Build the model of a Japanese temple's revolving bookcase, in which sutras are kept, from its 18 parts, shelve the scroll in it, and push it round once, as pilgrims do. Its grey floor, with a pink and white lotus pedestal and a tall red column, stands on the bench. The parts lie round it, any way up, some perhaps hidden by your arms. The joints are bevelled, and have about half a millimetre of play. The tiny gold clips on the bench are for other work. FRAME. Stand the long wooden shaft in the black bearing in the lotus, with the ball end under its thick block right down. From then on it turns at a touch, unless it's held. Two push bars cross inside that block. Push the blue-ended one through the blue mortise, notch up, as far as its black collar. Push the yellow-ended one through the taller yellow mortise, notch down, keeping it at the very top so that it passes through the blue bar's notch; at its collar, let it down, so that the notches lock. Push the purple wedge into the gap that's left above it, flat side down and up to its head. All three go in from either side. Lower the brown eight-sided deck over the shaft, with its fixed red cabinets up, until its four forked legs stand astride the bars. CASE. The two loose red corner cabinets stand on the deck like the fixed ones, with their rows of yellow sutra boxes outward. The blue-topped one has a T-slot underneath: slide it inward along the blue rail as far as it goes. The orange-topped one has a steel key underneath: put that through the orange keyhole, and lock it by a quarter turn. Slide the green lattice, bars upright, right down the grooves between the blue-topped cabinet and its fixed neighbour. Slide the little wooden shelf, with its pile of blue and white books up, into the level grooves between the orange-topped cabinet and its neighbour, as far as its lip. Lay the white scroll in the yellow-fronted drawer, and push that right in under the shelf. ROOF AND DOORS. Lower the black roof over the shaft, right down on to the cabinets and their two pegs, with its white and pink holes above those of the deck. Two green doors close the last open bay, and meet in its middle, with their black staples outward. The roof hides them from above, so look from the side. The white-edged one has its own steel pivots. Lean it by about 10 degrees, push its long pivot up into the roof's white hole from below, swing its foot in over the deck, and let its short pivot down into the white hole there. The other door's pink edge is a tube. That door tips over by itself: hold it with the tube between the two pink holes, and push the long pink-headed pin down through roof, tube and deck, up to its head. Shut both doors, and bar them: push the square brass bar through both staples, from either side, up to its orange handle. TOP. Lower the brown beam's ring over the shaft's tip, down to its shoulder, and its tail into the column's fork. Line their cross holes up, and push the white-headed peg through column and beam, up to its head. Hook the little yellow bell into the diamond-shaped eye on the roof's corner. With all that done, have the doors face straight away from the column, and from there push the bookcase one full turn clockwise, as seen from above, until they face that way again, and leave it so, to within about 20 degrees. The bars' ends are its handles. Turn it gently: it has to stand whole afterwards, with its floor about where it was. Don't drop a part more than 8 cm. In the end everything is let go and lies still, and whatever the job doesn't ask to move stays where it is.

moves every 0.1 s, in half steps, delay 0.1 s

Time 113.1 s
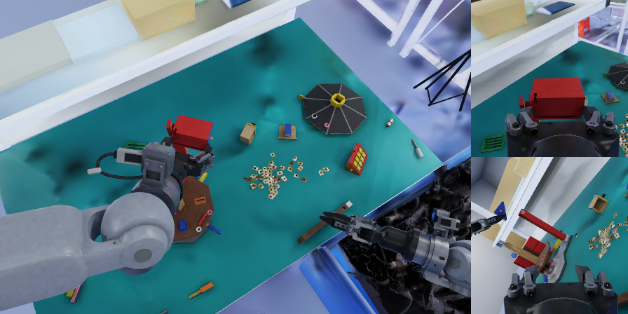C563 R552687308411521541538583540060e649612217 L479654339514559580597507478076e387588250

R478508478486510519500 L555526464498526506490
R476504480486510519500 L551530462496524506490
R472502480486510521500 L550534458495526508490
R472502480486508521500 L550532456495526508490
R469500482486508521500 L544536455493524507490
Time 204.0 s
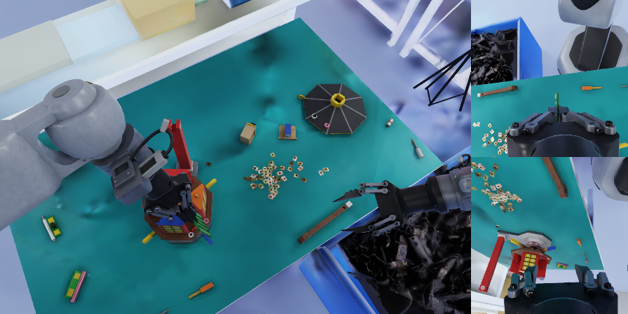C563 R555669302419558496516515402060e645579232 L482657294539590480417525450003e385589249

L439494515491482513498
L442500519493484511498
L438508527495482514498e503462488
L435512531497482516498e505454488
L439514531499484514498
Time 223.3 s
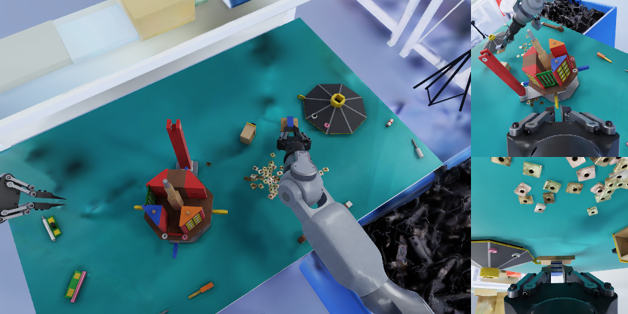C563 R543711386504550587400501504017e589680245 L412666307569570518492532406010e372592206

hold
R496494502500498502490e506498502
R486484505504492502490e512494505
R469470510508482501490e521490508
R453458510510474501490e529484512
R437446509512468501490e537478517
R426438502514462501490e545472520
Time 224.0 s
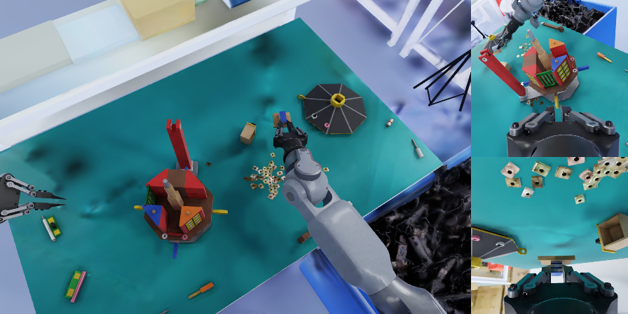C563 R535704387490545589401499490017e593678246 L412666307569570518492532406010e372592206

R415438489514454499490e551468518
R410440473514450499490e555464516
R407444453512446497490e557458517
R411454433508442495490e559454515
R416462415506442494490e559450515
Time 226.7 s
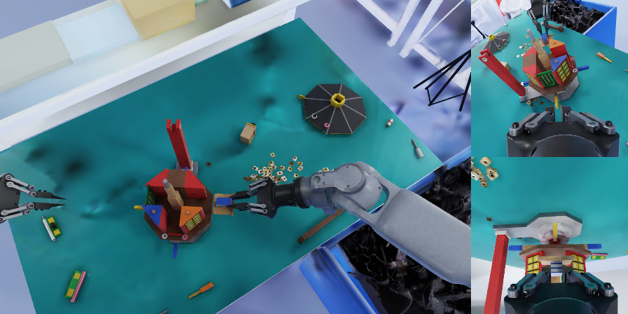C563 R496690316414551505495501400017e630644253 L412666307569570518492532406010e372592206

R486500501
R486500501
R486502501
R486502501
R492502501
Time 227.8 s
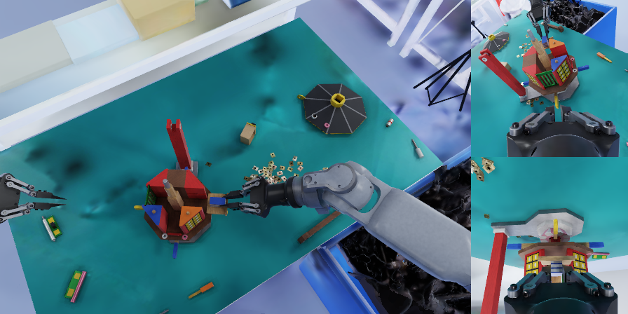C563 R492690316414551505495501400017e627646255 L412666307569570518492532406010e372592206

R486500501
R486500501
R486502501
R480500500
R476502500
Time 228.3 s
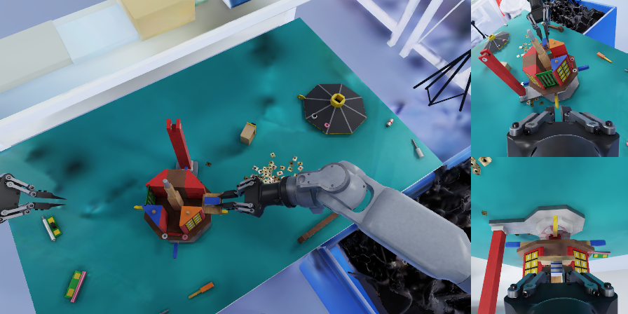C563 R489690316414551505495501400017e625648257 L412666307569570518492532406010e372592206

R474500500
R476500502
R476500502
R480502502
R484502501
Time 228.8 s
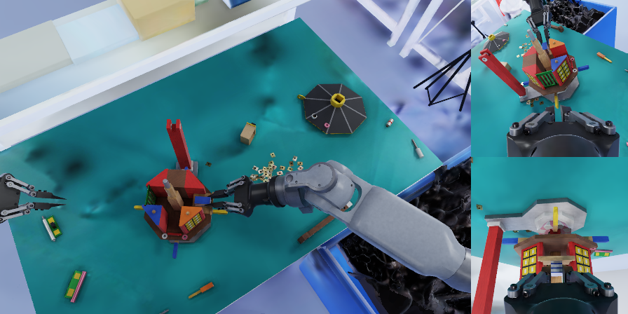C563 R483690317414551505495501400017e621650259 L412666307569570518492532406010e372592206

R492502501
R492500501
R490500501
R490500499
R490502499
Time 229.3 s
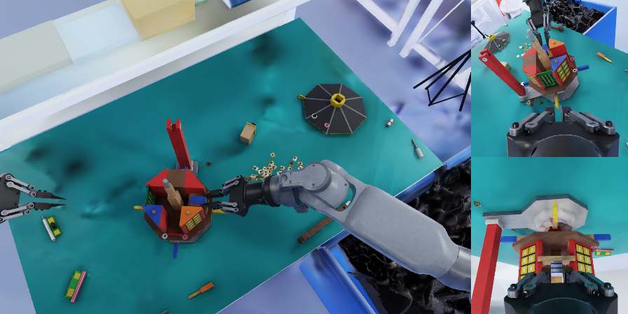C563 R481690317414551505495501400017e619651260 L412666307569570518492532406010e372592206

R488502501
R492500501
hold
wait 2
R498500500500500500514
R498500500500500500507
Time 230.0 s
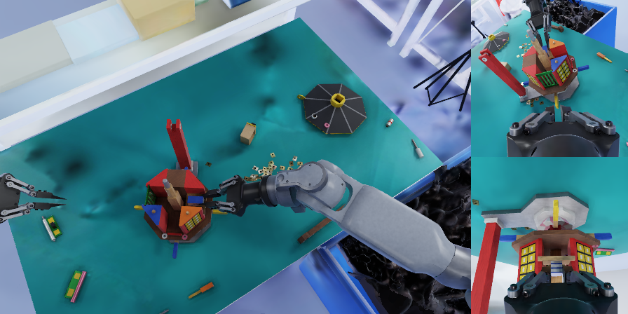C563 R479690317414551505495501400018e618652261 L412666307569570518492532406010e372592206

R498500500500500500505
hold
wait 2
R510494499
R520488500
R546472498
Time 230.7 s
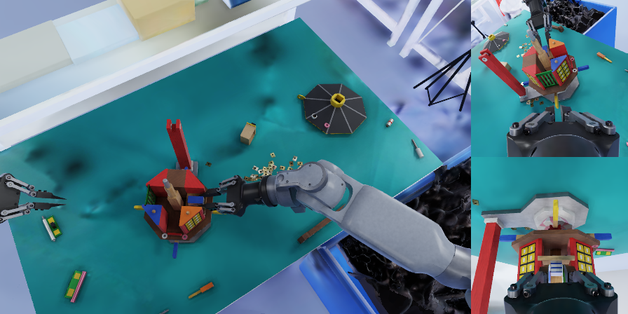C563 R480690317414551505495501400024e619651261 L412666307569570518492532406010e372592206

R563460495
R544472498
R512490497
R498498494
R498498496
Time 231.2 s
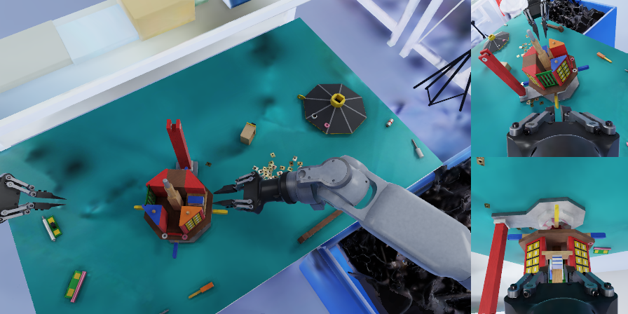C563 R489685317415552506494501400024e625646257 L412666307569570518492532406010e372592206

R498498496
R498498496
R498498496
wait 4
R503506514500502500500e498498504
R510522551498508500500e493496513
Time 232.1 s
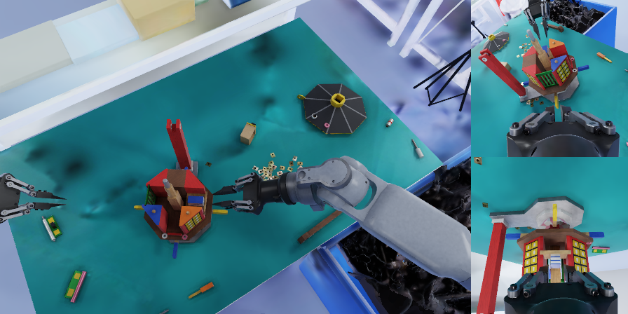C563 R489685316414551505494501400024e625646258 L412666307569570518492532406010e372592206

R524546600498518502500e488492525
R545566644500526502500e485488533
R569582670502532498500e481484539
R588582684504534496500e479480542
R602574681506534494500e479478542
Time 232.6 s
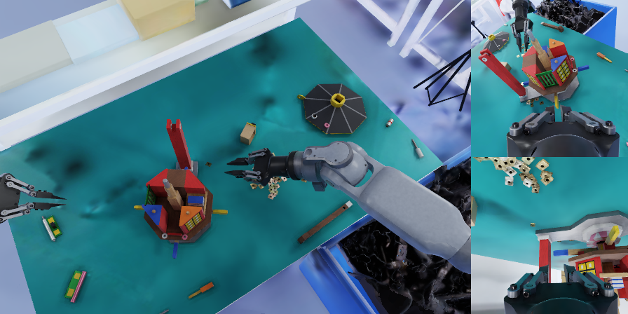C563 R498697346415549521476501403024e622644264 L412666307569570518492532406010e372592206

R609560665508534495500e481478537
R598542630510528495500e486482529
R568526582506516494500e491488517
R529510534502506496500e495496510
R505500510
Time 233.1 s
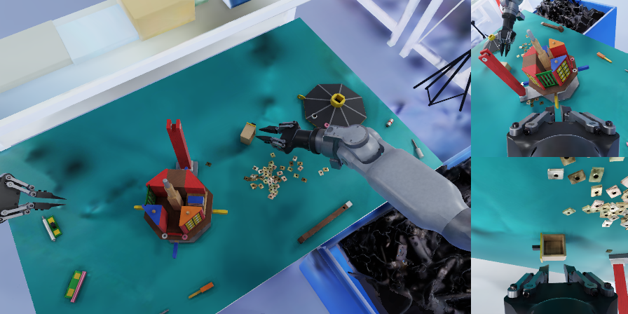C563 R518708377424549542456508410024e619640271 L412666307569570518492532406010e372592206

hold
hold
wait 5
R502502500500500500538
R500500500500500500538
R500500500500500500529
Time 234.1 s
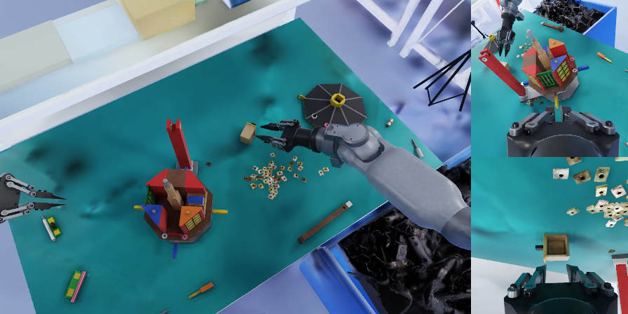C563 R518708378424549542456508411043e618640272 L412666307569570518492532406010e372592206

R500500500500500500510
hold
hold
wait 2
R483516507
R469532516
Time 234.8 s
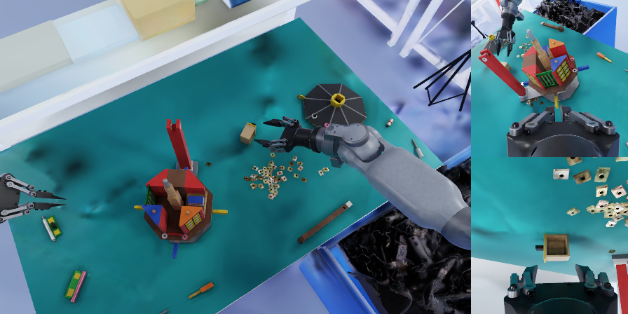C563 R518708378424549542456508411062e617640272 L412666307569570518492532406010e372592206

R463538517
R472538520
R483530517
R487522511
R496514506
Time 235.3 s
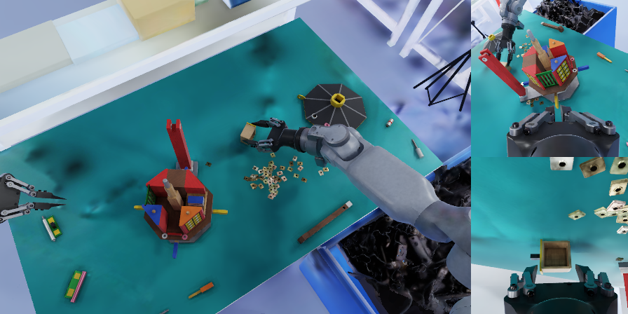C563 R510715382424549542456508410062e609644276 L412666307569570518492532406010e372592206

R498508502
R502504502500500500460
R502504500500500500460
R502502500500500500460
R502502498500500500460
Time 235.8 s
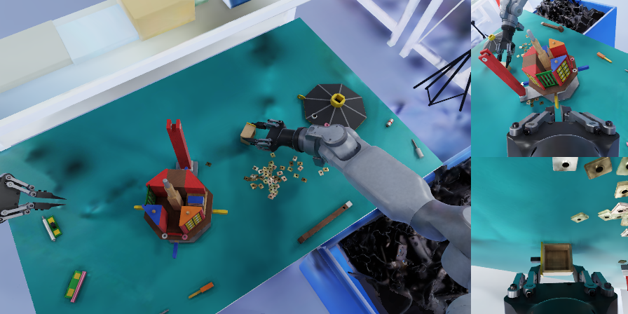C563 R509717382424549542456508411048e608645277 L412666307569570518492532406010e372592206

R502502498500500500460
R502502498500500500460
R502492500
R502480500
R500448500
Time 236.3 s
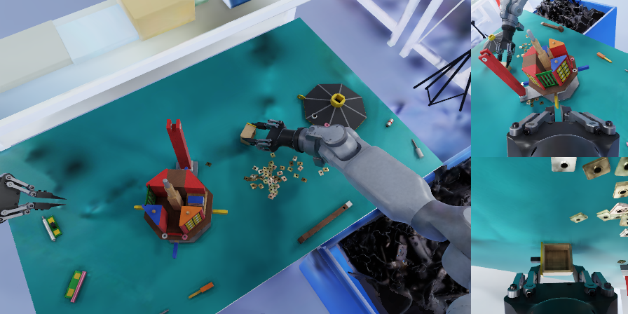C563 R510716382424550542456508410048e608644277 L412666307569570518492532406010e372592206

R498418504
R496434506
R496468504
R500496500
hold
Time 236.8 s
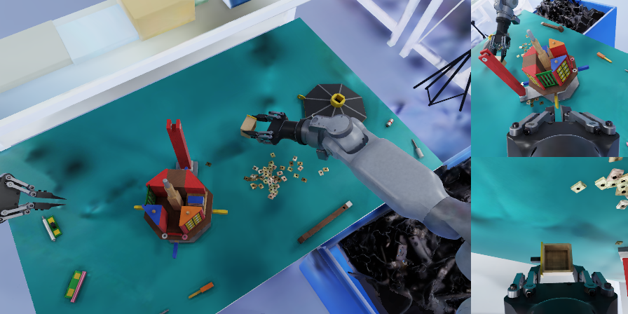C563 R509706382424549542456509410048e612641277 L412666307569570518492532406010e372592206

hold
R493466509490512505490
R484436519481524511490
R477420514479526512490
R480434502475524512490
R487456489473522508490
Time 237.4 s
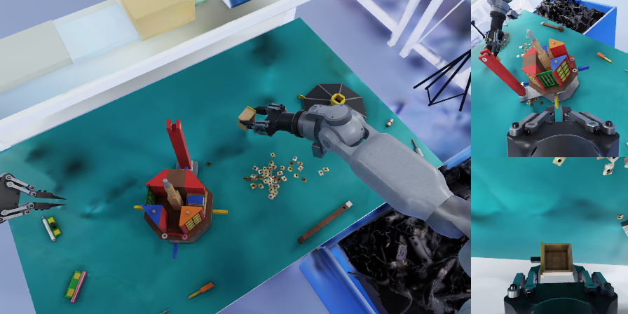C563 R508697384428552546442492419048e613640276 L412666307569570518492532406010e372592206

R489468481471522506490
R491484467468520501490
R491494459468518501490
R492502453468516499490e506484506
R492512445466514497490e505476510
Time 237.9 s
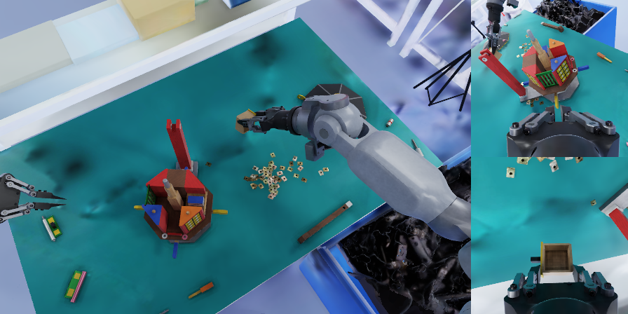C563 R507693378436563543428470438048e613640276 L412666307569570518492532406010e372592206

R503516442466512493490
R503520438466512493490
R503520434466512493490
R500522430466512493490e505466514
R503512458481506492490
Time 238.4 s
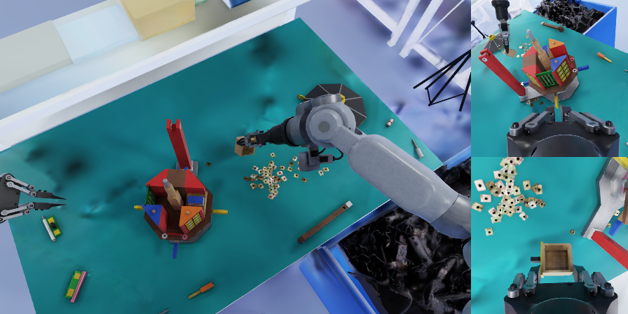C563 R508699362444578528419456460048e614637277 L412666307569570518492532406010e372592206

R507514460483506491490
R507520442473508492490
R500514452478504494490e503458518
R501512456481506492490e502446522
R514516445475510488490
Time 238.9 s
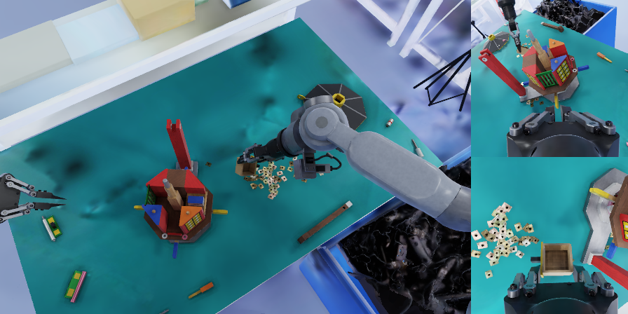C563 R509703349451586514414455475048e614631280 L412666307569570518492532406010e372592206

R510516455481506490490
R507514456481506490490
R507516440473510488490e488468519
R503512456481506490490e491468517
R507510458481506488490
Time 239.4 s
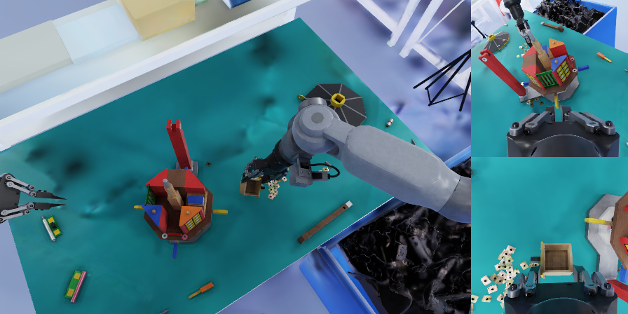C563 R512708335459591498409459491048e613624284 L412666307569570518492532406010e372592206

R511512443473510486490
R509514433469512484490
R511514437469514482490
R509510441469514482490e470474526
R507506442470514480490e468468528
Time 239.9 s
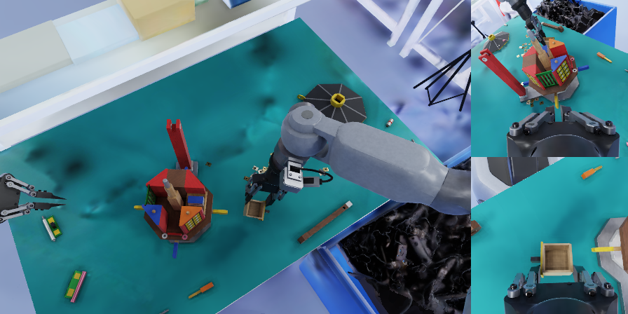C563 R514711319471593478404472510048e609621287 L412666307569570518492532406010e372592206

R510502447472514478490
R504502446472514478490
R500500448472514478490e456472529
R496496454474512480490e453464530
R504498478485508487490
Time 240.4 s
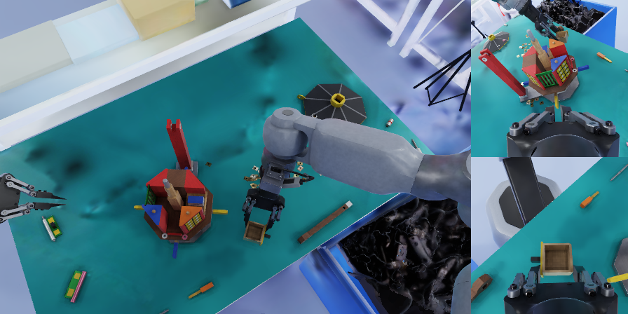C563 R515711304483588456404495527048e601615293 L412666307569570518492532406010e372592206

R504516496494504494490
R502526500e481480511
R500530498e477474512
R504516502
R502512504
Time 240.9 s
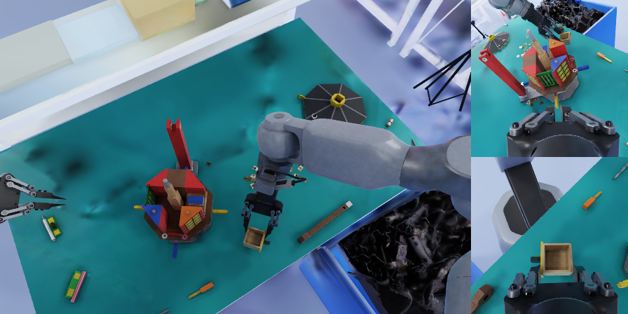C563 R516715302486586452405501530048e595611297 L412666307569570518492532406010e372592206

R498512502e485482507
R500514500e483476509
R504512502
R500512504
R498512502
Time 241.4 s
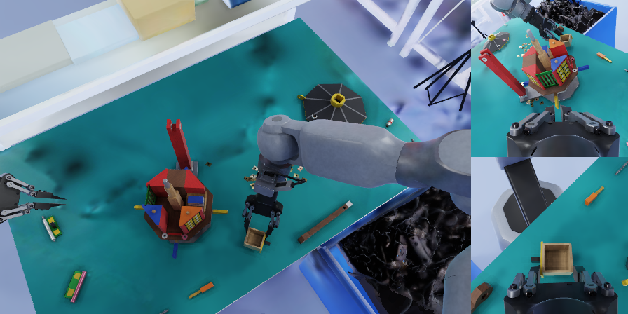C563 R516718302486586452405501530048e592608298 L412666307569570518492532406010e372592206

R500512500e486488505
R500508500e488486505
hold
hold
hold
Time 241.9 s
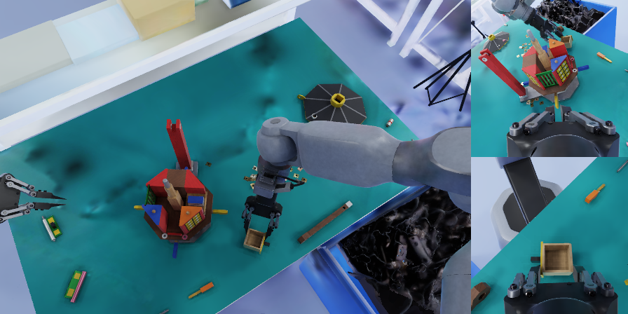C563 R516720302486586452405501530048e591607299 L412666307569570518492532406010e372592206

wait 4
R500506500
R500510500502498502490
R502514498
R504514496
R504514496e492496503
R502514498e490494503
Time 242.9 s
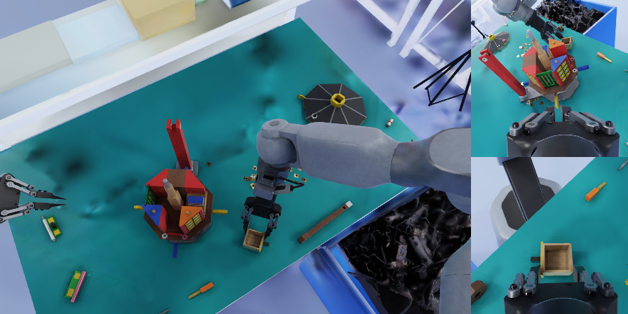C563 R515722302485587452404500529048e590608299 L412666307569570518492532406010e372592206

R502506500
hold
hold
hold
hold
R500500500500500500514
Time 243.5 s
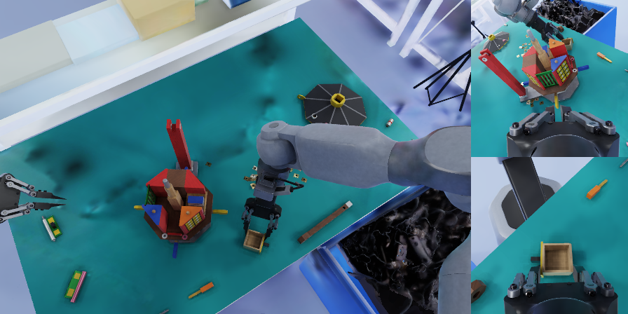C563 R516723302485587453404500529048e589607299 L412666307569570518492532406010e372592206

R500500500500500500507
R500500500500500500506
hold
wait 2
R504490504
R505480510
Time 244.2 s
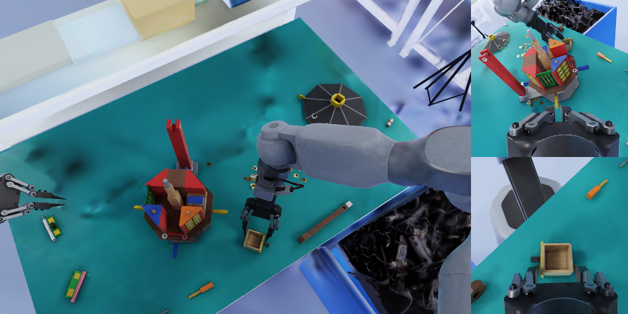C563 R516723302486587452404500529055e589606299 L412666307569570518492532406010e372592206

R508456527
R509436537
R506454531
R501484514
hold
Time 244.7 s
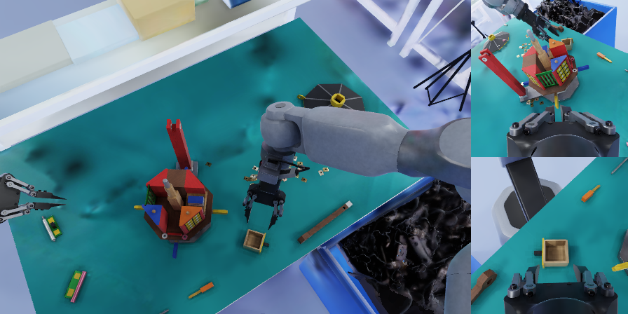C563 R517713308485587453404500529055e591602299 L412666307569570518492532406010e372592206

hold
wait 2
R527502512504502496471
R554502528510504495471
R569500538513506493479
R565498535513504493495
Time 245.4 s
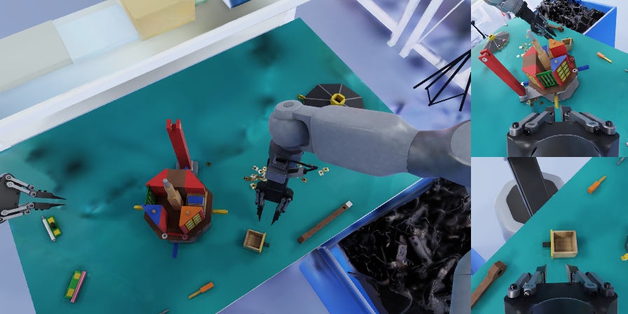C563 R524714311487589457405501531029e594600297 L412666307569570518492532406010e372592206

R563498537513504493500
R563498537512504495500
R563500539512506495500e525474486
R563500539513506493500e521474488
R565498541513504491500
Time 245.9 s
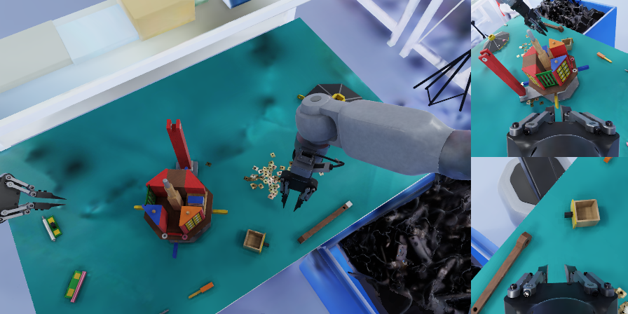C563 R540714321490594467406502535027e602596293 L412666307569570518492532406010e372592206

R563498541513504493500
R563500543513506493500
R563500545513506493500
R562498547513506493500
R560498547515506493500
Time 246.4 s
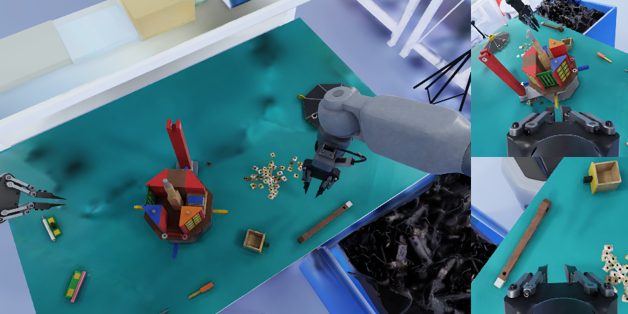C563 R555714331495597477408505539027e608593290 L412666307569570518492532406010e372592206

R560498547515506493500
R560498547513506493500
R562498551515506493500
R560498551515506493500
R560498549515506493500
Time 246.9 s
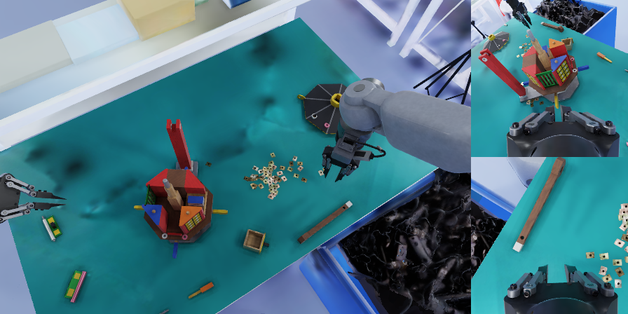C563 R570714343500599489410505543027e612592287 L412666307569570518492532406010e372592206

R558498551515506493500
R560498551515506493500
R558498551515506491500
R560498551515506491500e513514493
R558498551515506491500e511516493
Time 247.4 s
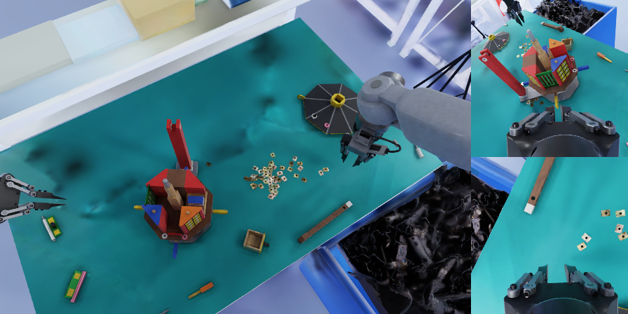C563 R585713355507600502412505548027e614592286 L412666307569570518492532406010e372592206

R556500551515508493500
R554500552515508493500
R558500553517506491500
R558500553517506491500
R556500551515508491500
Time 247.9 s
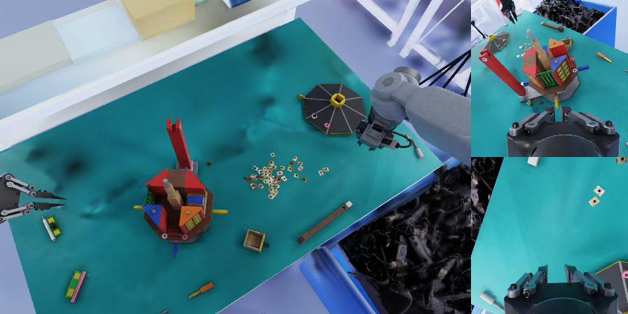C563 R598713369514598515415504553027e615595285 L412666307569570518492532406010e372592206

R558500553517508491500
R554500554517506491500
R554500552517506489500
R550500550517506489500
R532500531511504493500
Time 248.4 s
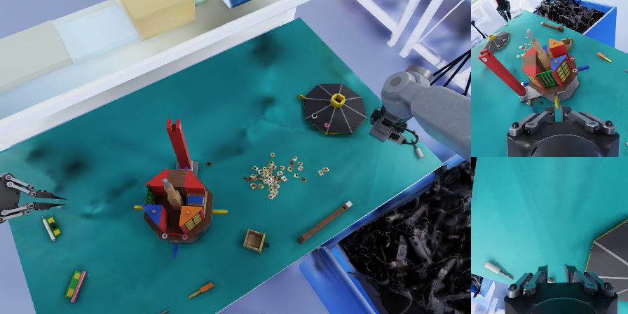C563 R612713382523593528419502559027e614597286 L412666307569570518492532406010e372592206

R528500524508504495500
R524498528510504495500
R524500524508504495500
R519502520506502496500e500516500
R517500517506502496500e502514498
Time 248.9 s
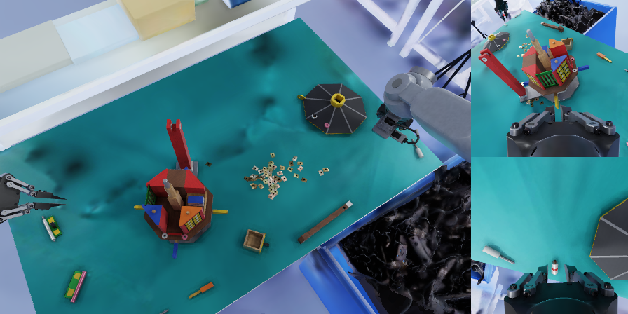C563 R619713388528590534421501562027e613599287 L412666307569570518492532406010e372592206

R513500515506502498500
R513498513504502496500
R511498511504502496500
R507500511
R507500511504500498500
